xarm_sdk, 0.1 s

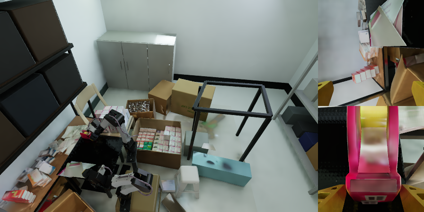R 382 -351 42, 62 -13 -77, -21 -98 -1, 59. L 270 89 142, 79 -44 -42, -38 17 -91, 84. Camera -229 623 1300, -1 -74 -67, -100 1 0
right.set_servo_cartesian([381.6, -350.8, 42.0, -179.3, -39.2, -12.8])
right.set_gripper_position(533)
left.set_servo_cartesian([270.1, 89.3, 141.5, -114.8, -1.8, -118.3])
left.set_gripper_position(762)

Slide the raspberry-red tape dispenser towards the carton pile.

right.set_servo_cartesian([381.6, -350.8, 41.9, -179.3, -39.2, -12.8])
right.set_gripper_position(543)
left.set_servo_cartesian([253.1, 97.4, 166.5, -112.0, -0.5, -120.3])
left.set_gripper_position(776)
